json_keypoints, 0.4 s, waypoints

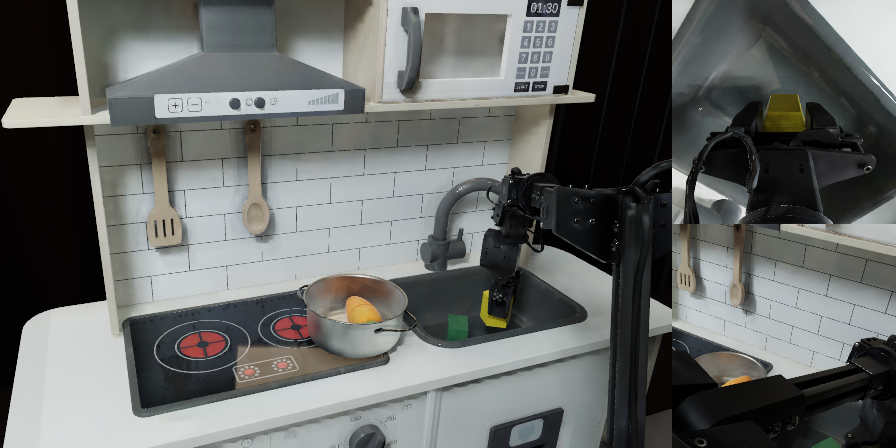R 338 -172 4, 1 1 -100, -62 79 0, 39. Camera -194 333 385, 84 -40 -37, -42 -91 3
{"arm": {"points": [336.8, -173.4, 124.0, 356.1, -195.6, 4.0, 319.5, -148.8, 4.2]}}

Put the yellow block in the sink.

{"arm": {"points": [335.7, -176.5, 102.9, 342.2, -183.1, -17.1, 330.6, -166.8, -17.0]}}
